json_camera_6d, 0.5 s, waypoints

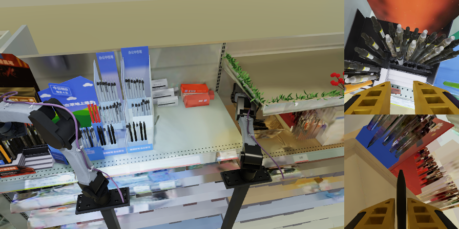R 573 -80 1465, 98 12 19, 21 -16 -97, 10. L -640 79 937, -23 29 93, 91 -27 31, 22. Camera 1004, 0 -76 -66
{"right": {"position": [0.573, -0.080, 1.465], "rotation": [0.084, -0.981, 0.177, 0.205, -0.157, -0.966], "gripper": 0.010}, "left": {"position": [-0.640, 0.079, 0.937], "rotation": [-0.341, -0.919, 0.199, 0.911, -0.271, 0.311], "gripper": 0.022}}

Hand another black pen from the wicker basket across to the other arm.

{"right": {"position": [0.566, -0.153, 1.444], "rotation": [-0.029, -0.990, -0.135, 0.145, 0.129, -0.981], "gripper": 0.005}, "left": {"position": [-0.640, 0.079, 0.936], "rotation": [-0.344, -0.919, 0.194, 0.909, -0.274, 0.315], "gripper": 0.021}}
